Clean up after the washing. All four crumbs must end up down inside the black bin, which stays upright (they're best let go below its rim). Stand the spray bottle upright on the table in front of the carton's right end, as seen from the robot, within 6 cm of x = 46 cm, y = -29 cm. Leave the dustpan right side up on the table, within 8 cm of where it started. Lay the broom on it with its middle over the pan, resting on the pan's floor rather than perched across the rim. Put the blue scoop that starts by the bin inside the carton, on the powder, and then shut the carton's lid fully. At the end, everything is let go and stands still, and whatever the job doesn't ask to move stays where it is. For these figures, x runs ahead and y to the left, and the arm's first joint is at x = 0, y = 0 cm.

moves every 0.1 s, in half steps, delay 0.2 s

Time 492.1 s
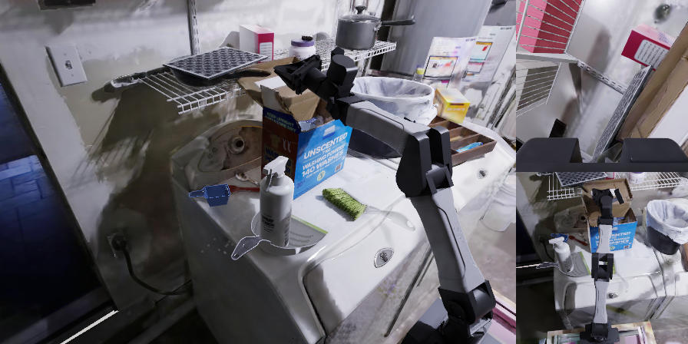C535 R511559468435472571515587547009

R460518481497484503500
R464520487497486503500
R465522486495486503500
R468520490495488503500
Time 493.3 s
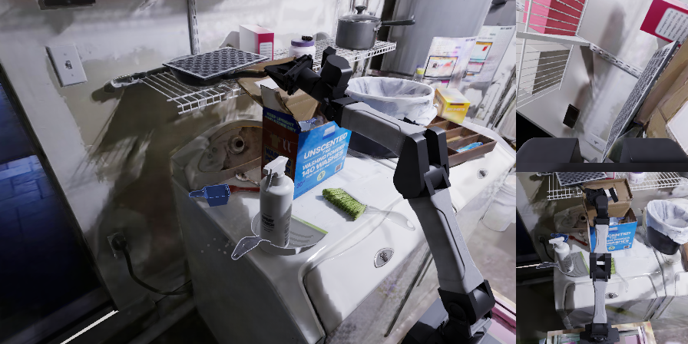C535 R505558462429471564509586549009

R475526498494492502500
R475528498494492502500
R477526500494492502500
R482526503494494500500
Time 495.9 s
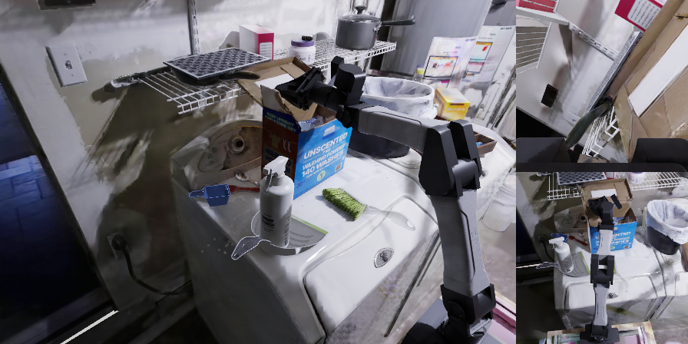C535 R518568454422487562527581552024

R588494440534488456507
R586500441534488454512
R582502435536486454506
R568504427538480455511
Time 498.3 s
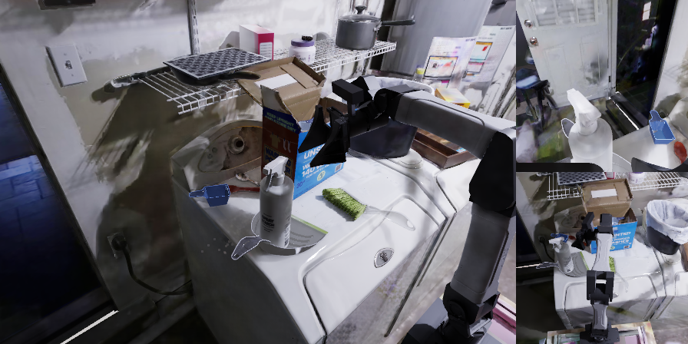C535 R526594394408525471472505596068

R481498484512488505500
R482496488510488506500
R483496490510490506500
R482498492510490506500
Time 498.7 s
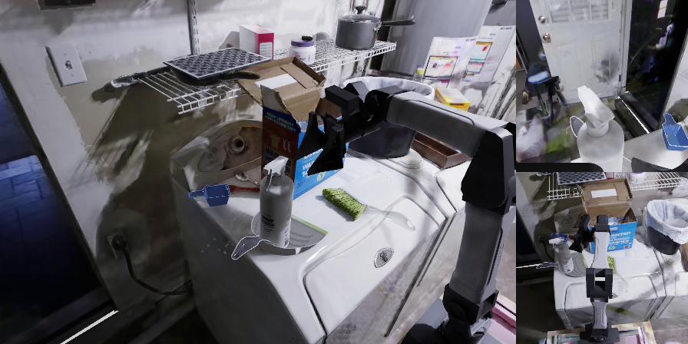C535 R525595391409525466466505594068

R483498490509490504500
R486496495509492504500
R490494501509496504500
R494494502509498504500
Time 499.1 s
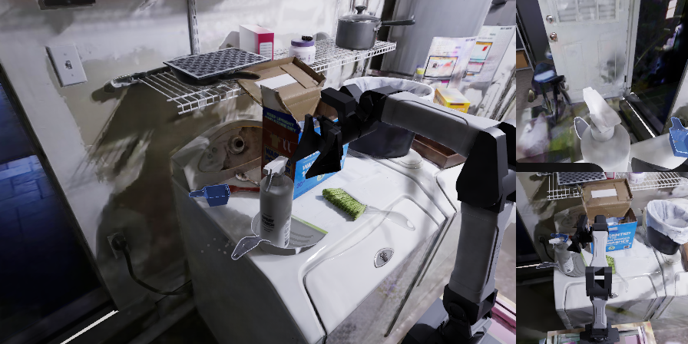C535 R523596389411525462462505592068

R495492503510498506500
R495492503510498506500
R493492504510498506500
R495492503509500504500
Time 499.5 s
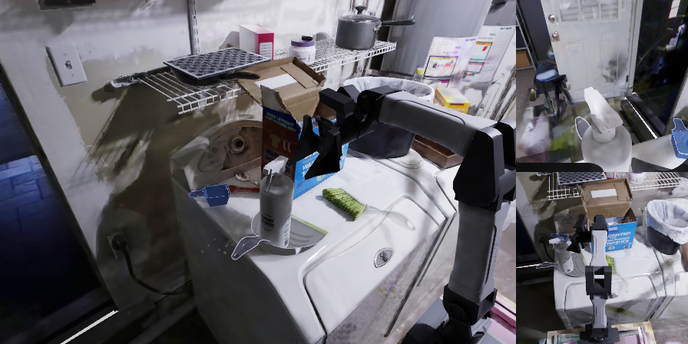C535 R523596389411525461461504592068

R495492503507500504500
R495492503507500504500
R497494503505500503500
R500494500
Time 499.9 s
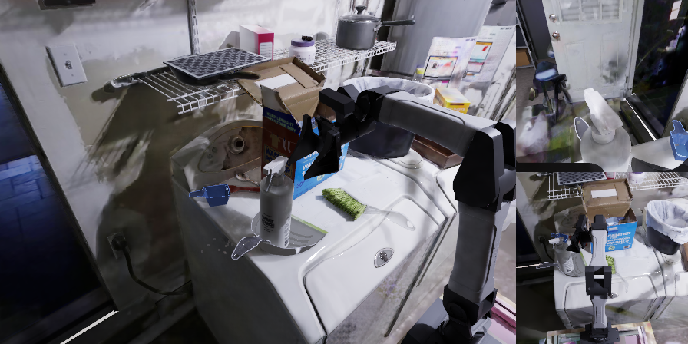C535 R522595390411525461461501592068

R502496499
R502496499
R501496498
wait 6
R481502490
R464508482
R455512479
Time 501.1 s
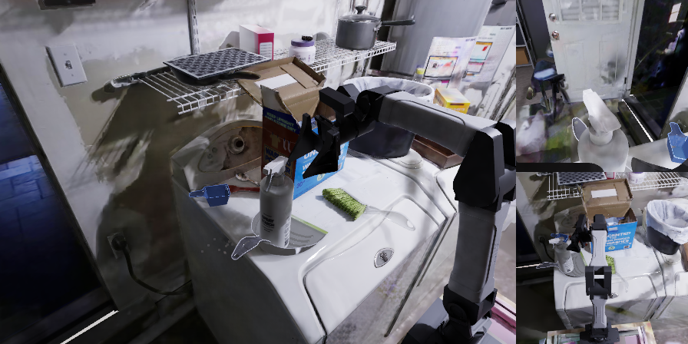C535 R522595390411524462460500592068

R465514491
R470516506501506496500
R476518510501508496500
R477520508501508496500
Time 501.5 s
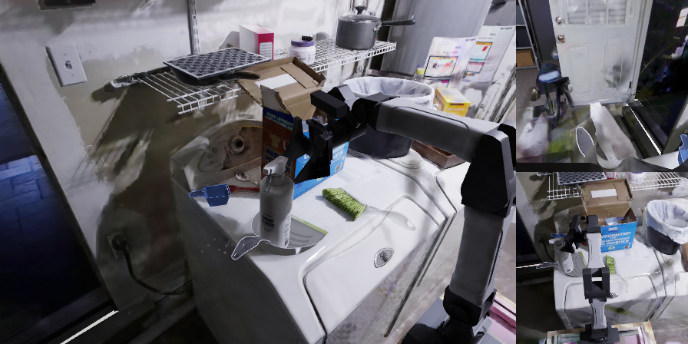C535 R515595385412522458457499590068

R478520502500506494500
R480516503500506494500
R483516505501508496500
R483518506501508496500
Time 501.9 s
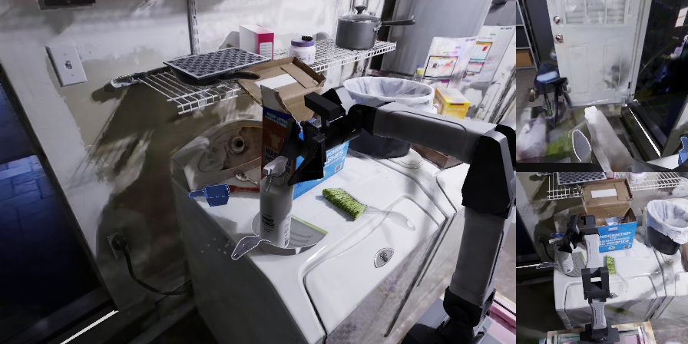C535 R512596384412522459458499591068

R485520504500508494500
R487516507500506494500
R494516508500506494500
R499516511498506494500
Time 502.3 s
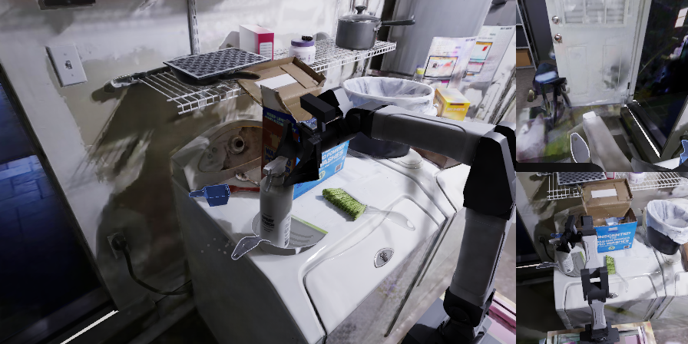C535 R510596383412523459458499591068

R499516511498506494500
R499516511498506494500
R499516511498506494500
R499516511499506496500
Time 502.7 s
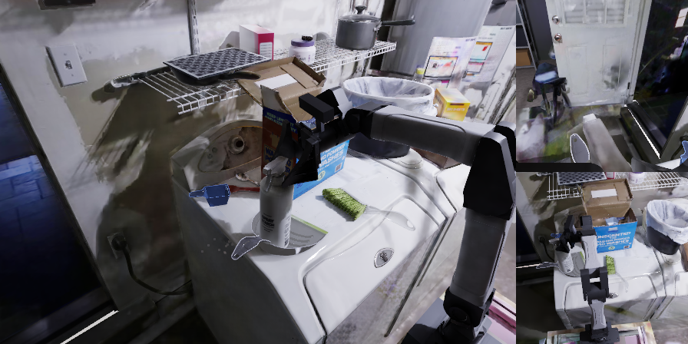C535 R509596383411523459458499591068

R500514508499504496500
R499512504
R501506502
R501506502
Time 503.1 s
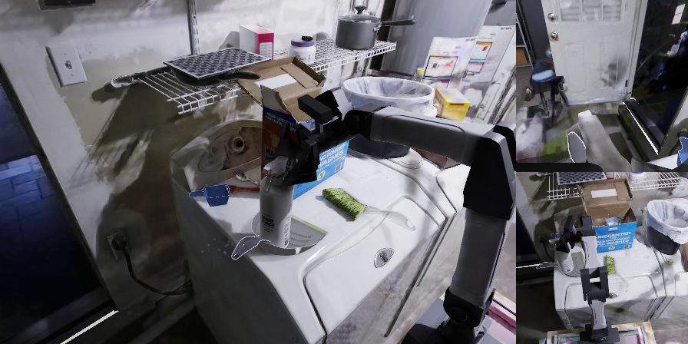C535 R509598384411524462460499592068

R500504500
R500504500
R500504500
R500504500
R500504500
R500504500
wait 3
R500504500499500498460
R500504500499500498460
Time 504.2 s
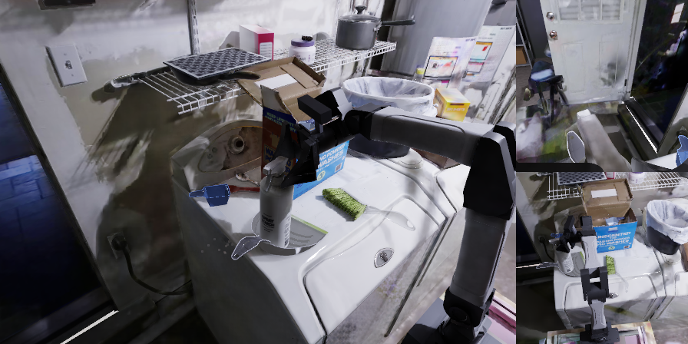C535 R509598384411524462460499592068

R500504500499500498460
R500504500500500500463
R500502500500500500464
R500502500500500500464
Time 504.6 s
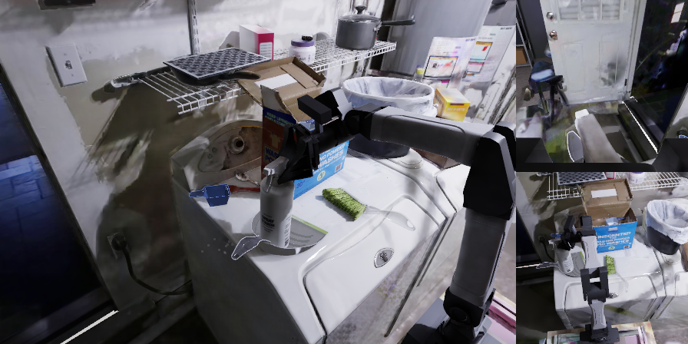C535 R509598384411525462461500592036

R500502500500500500464
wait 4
R500460500
R500418500
R507378504500504500490
R516338506506506507490
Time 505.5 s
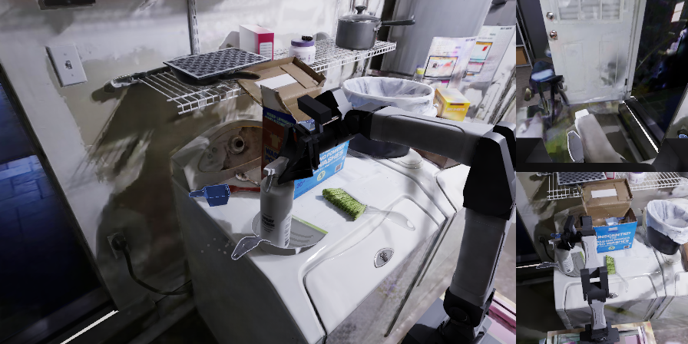C535 R509598384411527462462504592036

R518350497510504514467
R539368500509510518468
R557400514506520515468
R565408518505524513490
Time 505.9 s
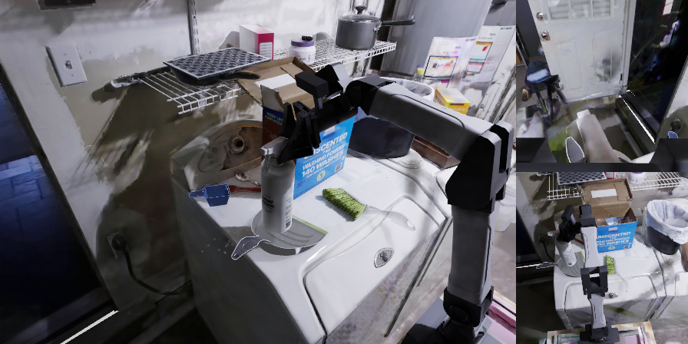C535 R510585388410530467467503594033

R574396524513530517490
R578386521520534522490
R565384510523526523490
R563384519525528525490
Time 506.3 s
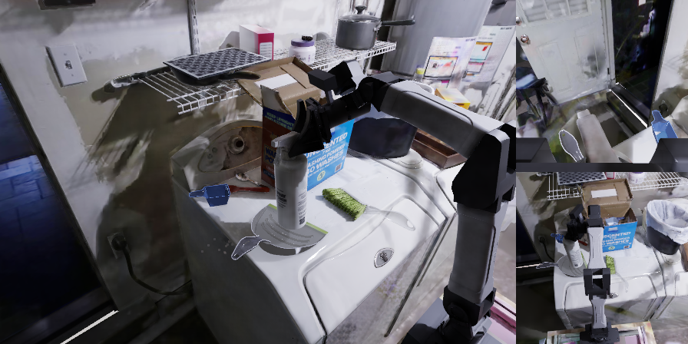C535 R520587396408533482485512598033

R561386530529530524490
R555396527528526522490
R560396532530530519490
R563394535532532521490
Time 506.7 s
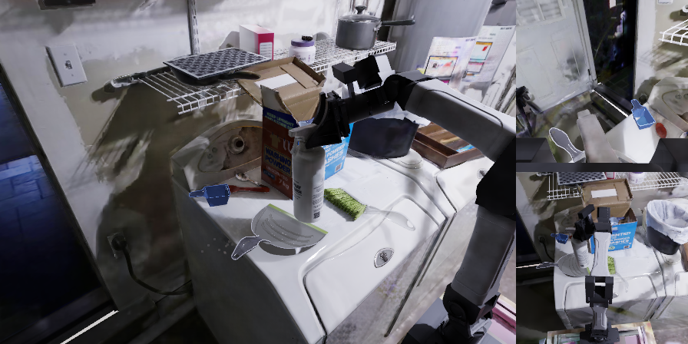C535 R531584402406534499503513599033

R554394525532528521490
R559392528532532519490
R560388534534534518490
R551390528536528518490
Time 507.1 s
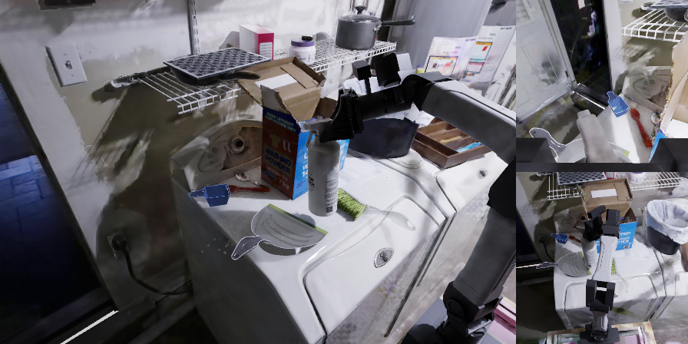C535 R540584409408536516522513597033

R557390535535532516490
R560390540537534515490
R551392530537528515490
R559390534538532513490
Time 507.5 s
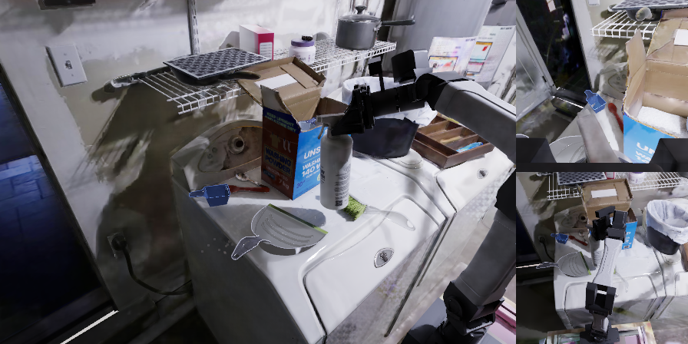C535 R549583416413537532539512591033

R562388540538536513490
R549386531538530513490
R555386537540534512490
R559384543542538510490
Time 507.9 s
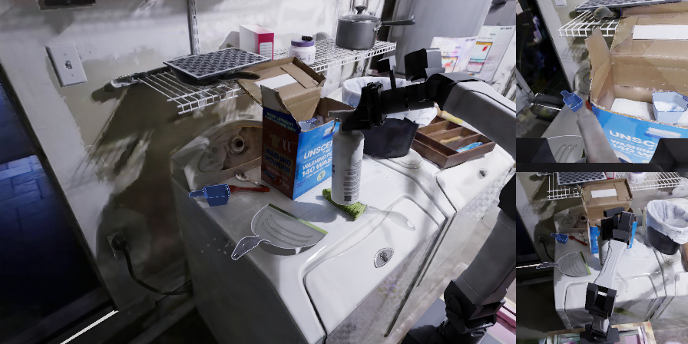C535 R559584424421538548555512582033

R550384535542532510490
R556380541542536510490
R562380548543538507490
R550380541544532509490
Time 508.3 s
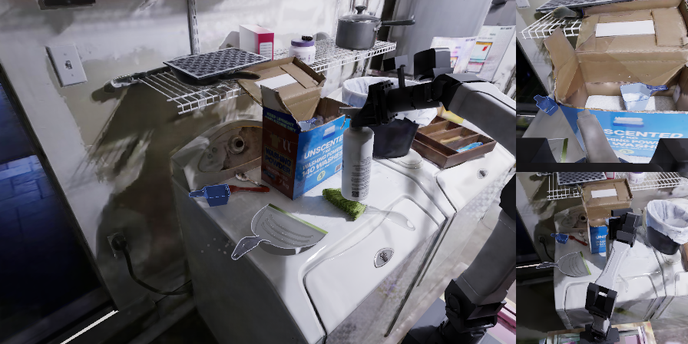C535 R568584431433540562571510570033

R556380548543536507490
R560382557543538507490
R553382552543534507490
R556384566543532505490
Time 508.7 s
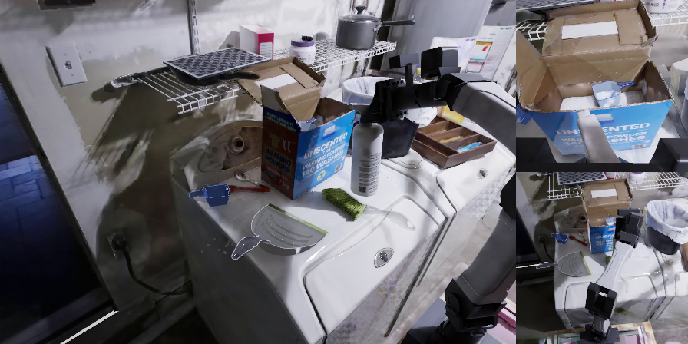C535 R577584437446541573582508556033

R557388578543530505490
R560388590543530505490
R546380573545522505490
R527366547549514504490
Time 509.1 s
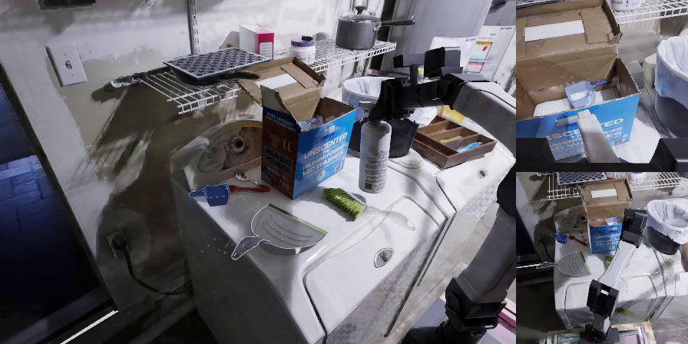C535 R586588445459544580590507543033

R509354527550506503490
R499350519551502505490
R498350517549500506490
R498350517549500506490
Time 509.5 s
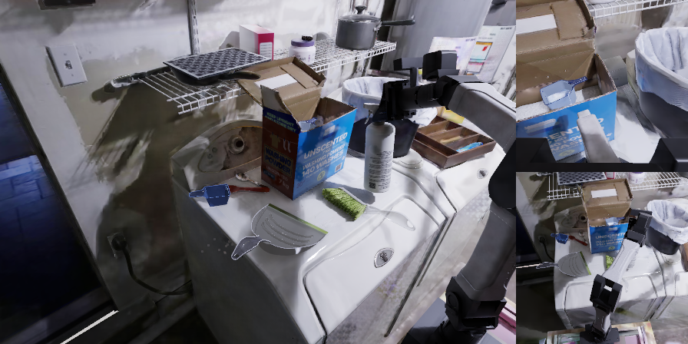C535 R589589448463545581592506539033

R498358517549500506490
R514386540542504504490
R530422558533508502490
R546452575523512500490
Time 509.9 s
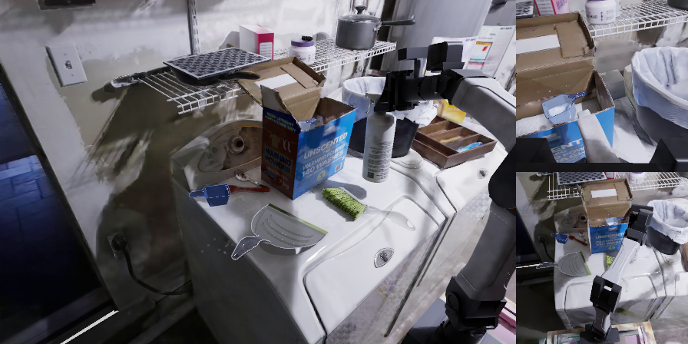C535 R589577451463533587592503538033

R539480572516510500490
R529536571508508498490
R516576560504506499490
R507576550
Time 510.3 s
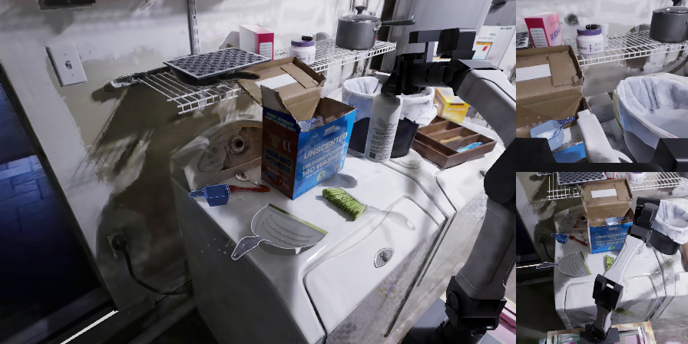C535 R594571457467526591594501534033

R501590543
R496584534
R495566530508502498490
R498552523510502497490
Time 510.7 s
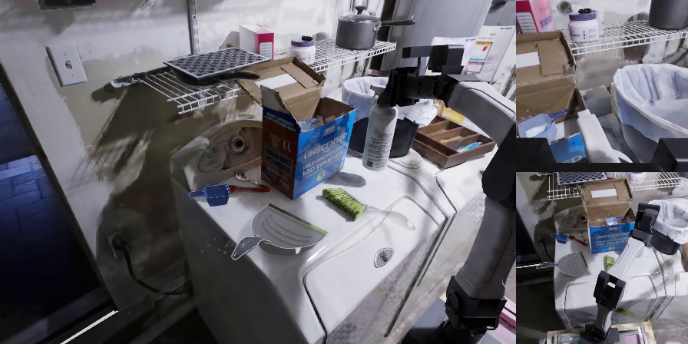C535 R594584461467529590594502533033

R495534520514502498490
R492526518516500498490
R491524515514500498490
R492512510512500499490
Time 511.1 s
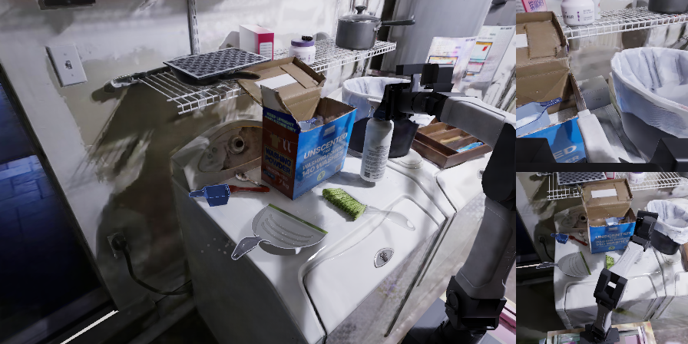C535 R595594462469530590595502532033

R494506510514500498490
R494504510514500498490
R494506508512500499490
R493510506510500497490
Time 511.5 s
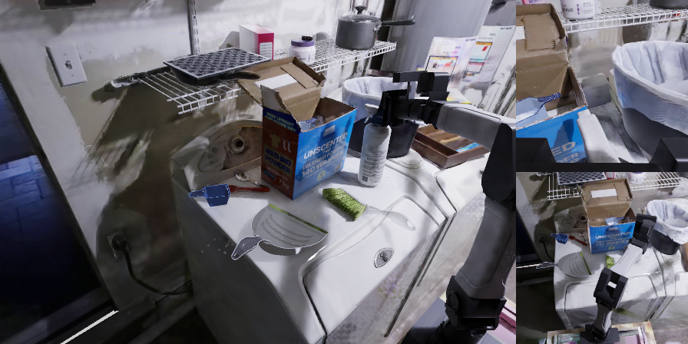C535 R594597462469529590595502532033

R495512505510500497490
R495514503508500498490
R496514501506500498490
R496514499
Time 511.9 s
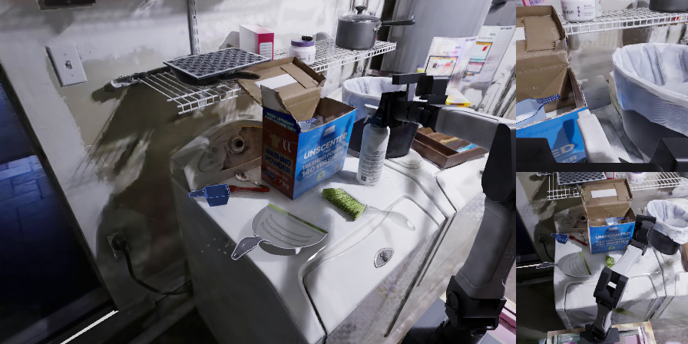C535 R594598463468527591595502532033

R496514499
R496514499
R496514499
R497514497
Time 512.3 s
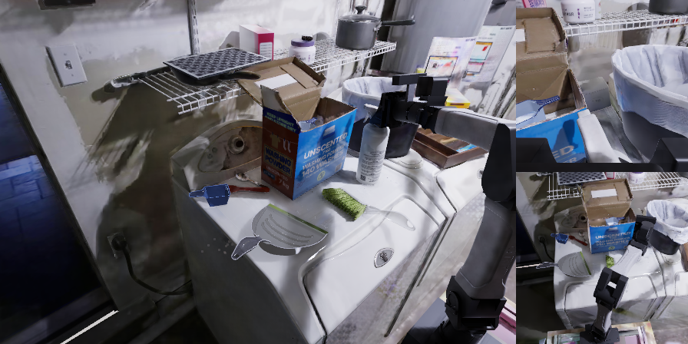C535 R594598463468526591595502532033

R499514496
R499514496
R499514498
R499514498
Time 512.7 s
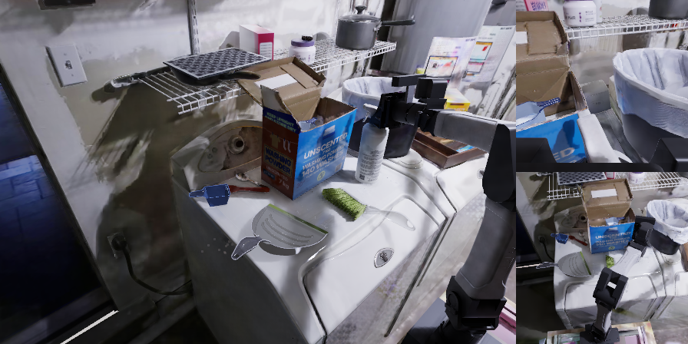C535 R593597463468523592595501532033

R501514498
R501514498
R501514498
R501514498496500499540
R501514498496500499540
R501512498496500499539
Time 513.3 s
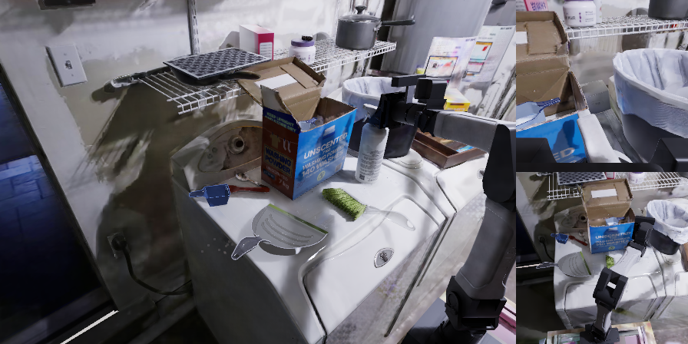C535 R593597464469523592595500532044

R499518496494500500518
R498520494492500500500
R498518494492498502500
R497518495492498502500
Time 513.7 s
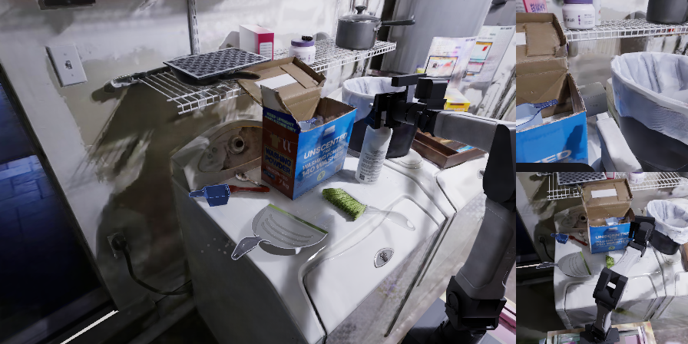C535 R594597464470522593595498531074

R497518495492498502500
R497518495492498502500
R497518495492498502500
R497518497492498502500
R497516497492498502500
R497514497494498502500
R498510499
R498506501
R498506501
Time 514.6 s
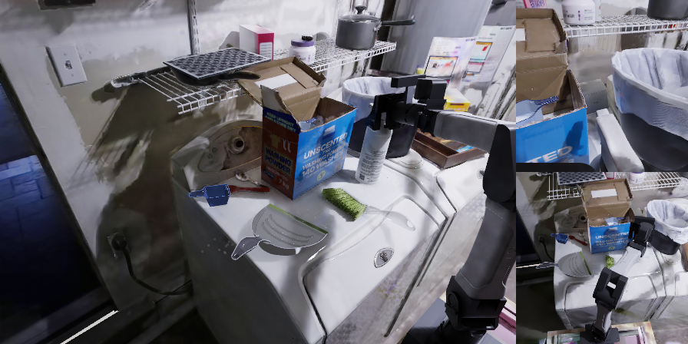C535 R594598463470524592595499532073

R498504501
R498504501
hold
hold
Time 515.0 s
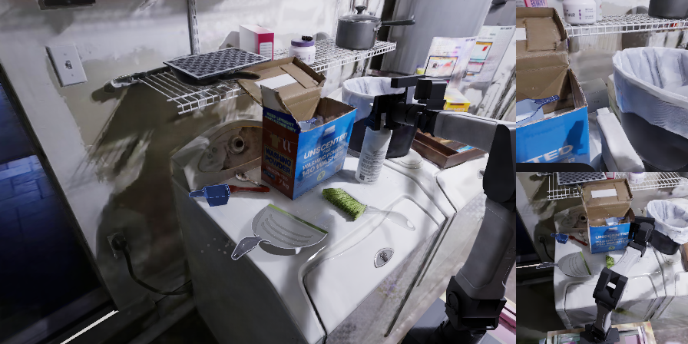C535 R594598463469524592595499532073

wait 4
R515492479
R528482458
R534470433
R541456419
R533454436
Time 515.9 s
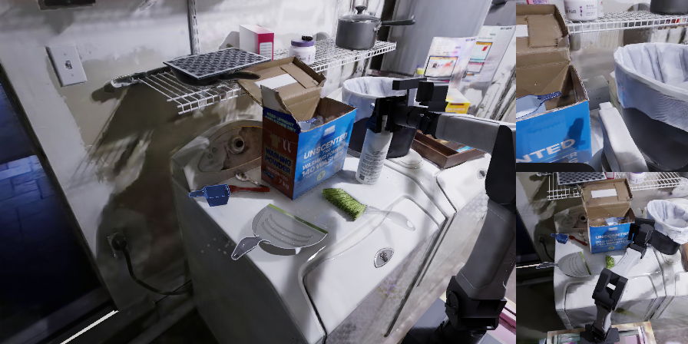C535 R595600458468526591594501533073

R531452436507502496500
R529456430507502496500
R535462419505502495500
R530464434505502495500
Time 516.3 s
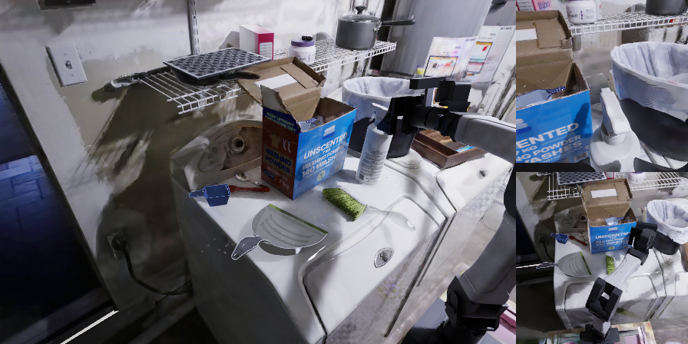C535 R600595447467526591594503533073

R516472434502498491500
R502486427496492486500
R496502412488490485500
R484516415482486480500
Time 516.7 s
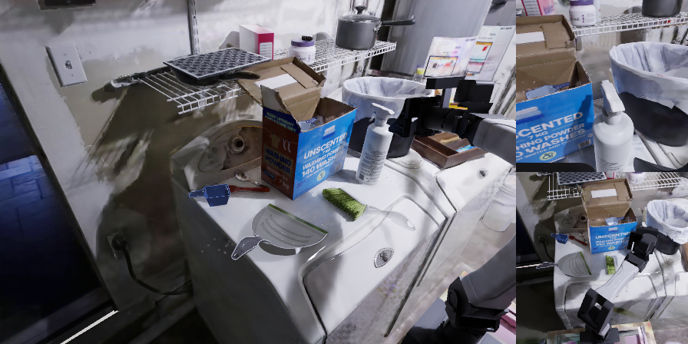C535 R602592436467527590594503534073

R474528422477484477500
R469536436476484477500
R461544438474482478500
R461538436475482475500
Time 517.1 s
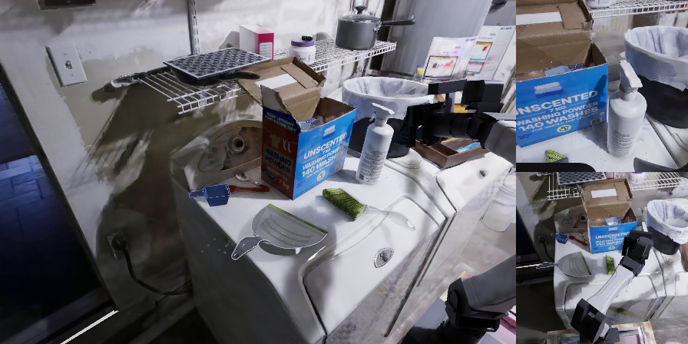C535 R598596424462540583591502541073

R471524443481486476500
R473524445480486472500
R477526450480488470500
R484516463484490471500
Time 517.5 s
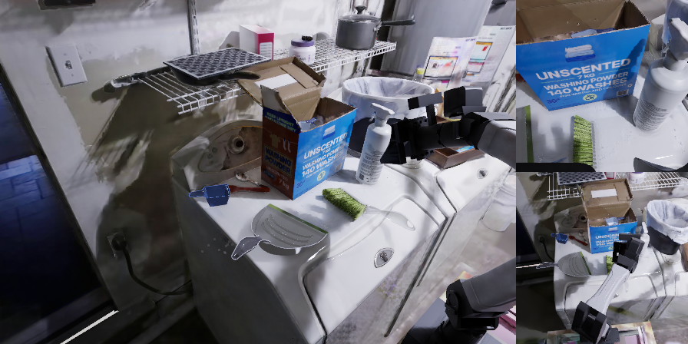C535 R588607413454558567585506553073

R486526477482492470500
R489542490476494465500
R499534502484498469500
R504546514481500466500
